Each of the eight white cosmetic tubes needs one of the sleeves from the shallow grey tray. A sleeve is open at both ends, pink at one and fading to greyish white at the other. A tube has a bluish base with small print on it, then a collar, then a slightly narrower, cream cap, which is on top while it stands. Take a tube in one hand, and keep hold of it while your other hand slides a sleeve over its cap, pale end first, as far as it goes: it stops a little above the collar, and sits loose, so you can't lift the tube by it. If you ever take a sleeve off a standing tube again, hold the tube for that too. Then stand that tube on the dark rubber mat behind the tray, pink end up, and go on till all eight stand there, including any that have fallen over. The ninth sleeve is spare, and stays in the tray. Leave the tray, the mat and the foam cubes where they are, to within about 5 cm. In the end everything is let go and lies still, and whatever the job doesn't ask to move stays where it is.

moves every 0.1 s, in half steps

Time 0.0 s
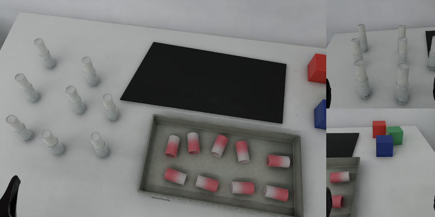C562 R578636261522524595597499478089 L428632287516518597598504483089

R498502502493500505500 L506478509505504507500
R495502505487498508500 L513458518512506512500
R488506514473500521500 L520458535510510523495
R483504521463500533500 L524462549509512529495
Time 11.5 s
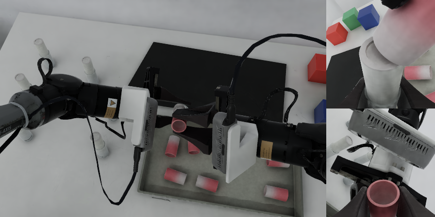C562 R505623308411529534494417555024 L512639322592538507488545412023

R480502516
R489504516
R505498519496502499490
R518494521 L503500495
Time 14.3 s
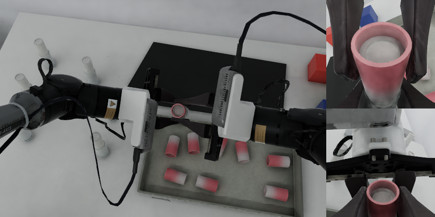C562 R506628316411530533517455588025 L512639321592538506487545412023

R503504504 L499500504
R502504502
R502502502
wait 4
R502502502500502500514
R502502500500502500514
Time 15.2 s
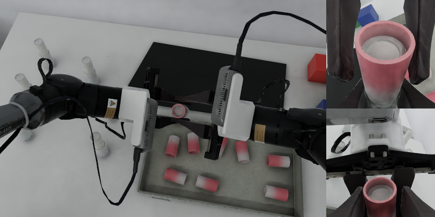C562 R506628316411531534518455587031 L512639321592538506487545412023

R517488491500500502507
R527470477
R552454463491520510500 L511502516500488498490
R571438449482542515500 L524506532500476498490
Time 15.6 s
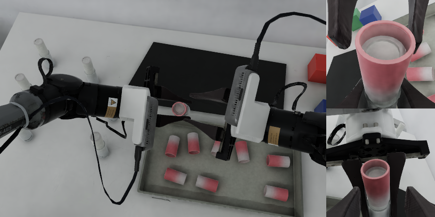C562 R514626315415532542526457586038 L513638323593536509491545411023

R576438448474568525500 L546516565498452498490
R578444456469586534500 L564526591496436499490
R575458461465592543500 L574530611490426500490
R573466463462592549500 L575528619486424500490
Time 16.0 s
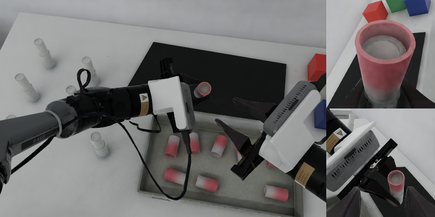C562 R528616309440528575571478566038 L524643338584536540524541412023

R567484464456584554500 L575522619477428498490
R565498465451580559500 L576516615473432495490
R559518466446574562500 L575510609465442486490
R555532466444568562500 L574506603462454480490
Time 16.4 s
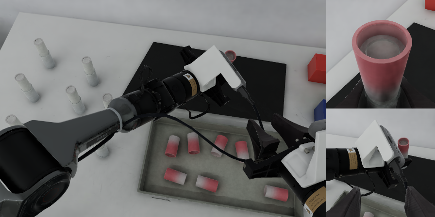C562 R541616303472537588595521522038 L536651358564544563561522424023

R549546467441566559500 L566510588465470473490
R544550470439564557500 L557512575471480471490
R541548477440562553500 L540514546488494480490
R537548481439560549500 L523510527502500487490
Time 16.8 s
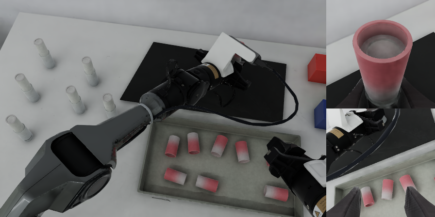C562 R550626296489564576579552467038 L546662367562549562573495432023

R538556485437562545500 L505492519514502498490
R541566489434564542500 L500490514516504501490
R543570489432566542500 L500490510515504506490
R545572488432566542500 L497488509514504508490
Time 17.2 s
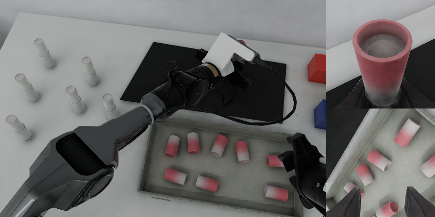C562 R555635292491587549539548421038 L547662369563545563573493432023

R544574486430566542500 L497488507512502508490
R542576485430566544500 L495488505512502508490
R539578481430562544500 L495486505512504508490
R535582478433558546500 L495486505514504510490
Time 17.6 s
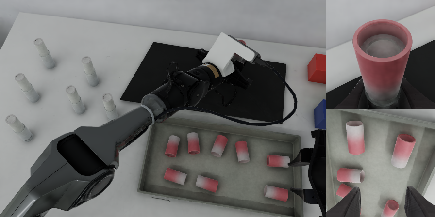C562 R561646290477595520491519402038 L547663369563545563573494432023

R523580480450536531500 L495488505512504508490
R509576480468518516500 L495488505507502505490
R503552481481502505500 L493490505
R503534479488498500500 L493490505
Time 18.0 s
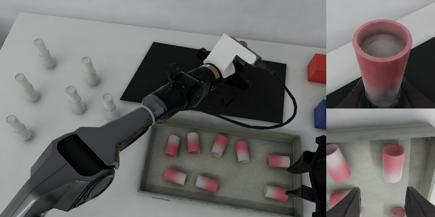C562 R562655291468594512475503403038 L547663369563545563571498430023

R504522477489494498500 L495490505
R504520475489492496500 L495492505
R506520475489492496500 L495492505
R506520475489492496500 L497494505
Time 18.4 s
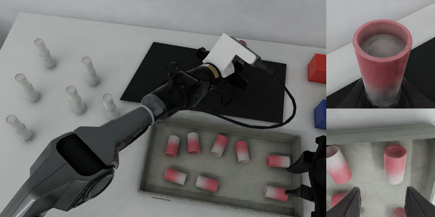C562 R562655291467594511475503403038 L547662369563545564572499430023

R504516477491492495500 L498494502
R503510483493494497500 L500494500
R502506487494496499500 L502496500
R499502492 L502496500
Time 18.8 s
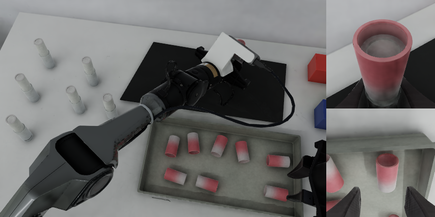C562 R563657289469595508477500403038 L546662370562545564572499430023

R499502494 L504494497
L504496497
L504496499
L504496497
L504496497
L504496499
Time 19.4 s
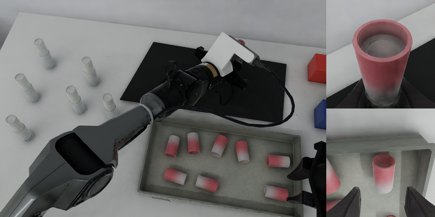C562 R563657288468595507477499403038 L546662370562545564572499430023

L504496499502500500522
L504496497502500500522
L494480489500500498514
L486464480
